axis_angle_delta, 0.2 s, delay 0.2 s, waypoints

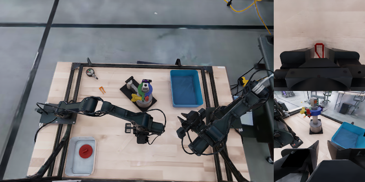R -45 -204 186, 63 53 -57, 65 -76 2, 22. L -89 0 13, 1 2 -100, -1 -100 -2, 19. Camera -297 23 1031, 42 1 -91, 3 -100 1

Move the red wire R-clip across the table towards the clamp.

right position: 0.0 0.0 0.0; rotation: 0.63 0.69 -0.34 0.6; gripper: 3.2
left position: 0.0 0.0 0.0; rotation: -0.27 -0.08 0.96 0.6; gripper: 2.7
